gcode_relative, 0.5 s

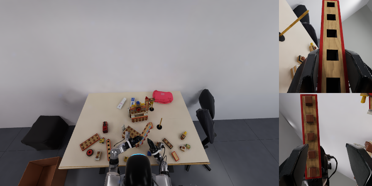R 273 -83 134, 69 46 55, 51 22 -83, 50. L 274 -17 188, 50 -86 10, -56 -23 80, 32. Camera -61 -8 1004, 70 1 -72, 2 -100 1

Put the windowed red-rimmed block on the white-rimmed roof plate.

T1 G91 G1 X-0.3 Y0.4 Z0.3 A0.0 B0.0 C0.0 S49.6
T2 G91 G1 X6.8 Y-6.6 Z-13.8 A-0.3 B0.8 C0.2 S0.4
